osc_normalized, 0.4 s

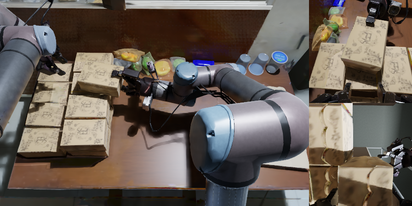R 574 165 178, 25 97 0, 0 0 100, 87. L 579 342 246, 2 -42 -91, -100 -5 0, 49. Camera 43 11 947, 49 -1 -87, 0 -100 1

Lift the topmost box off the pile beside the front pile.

[-0.013, -0.052, 0.001, 0.000, 0.000, 0.000, -1.00, 0.000, 0.000, 0.000, 0.000, 0.000, 0.000, -0.13]
